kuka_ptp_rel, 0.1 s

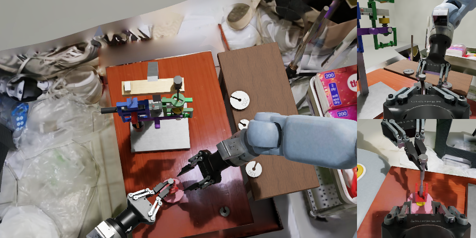R joints 7 48 -90 83 37 12 -31, 327 -34 70, -18 69 -70, 97 26 1, 40. L joints 84 -61 -6 -100 -9 -12 23, 318 -2 141, 57 -78 -25, -81 -59 1, 8. Camera 108 6 1352, 30 -4 -95, -13 -99 0

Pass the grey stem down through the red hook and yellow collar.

R: GRIP(40.5)
L: PTP_REL {A1 -0.12, A2 -0.13, A3 0.08, A4 0.44, A5 0.12, A6 -0.27, A7 0.01}
L: GRIP(0.0)
